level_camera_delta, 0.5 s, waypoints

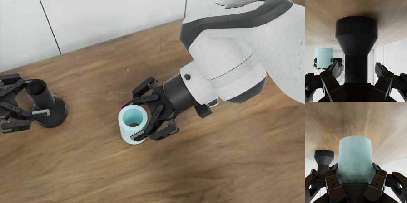R -46 740 329, -81 50 -31, 35 0 -94, 60. L -258 744 394, 90 29 33, -34 1 94, 73. Camera 827, 0 89 46, 100 0 0

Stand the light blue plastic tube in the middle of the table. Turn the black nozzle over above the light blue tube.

R500500500500500500460 L504500502500499500431
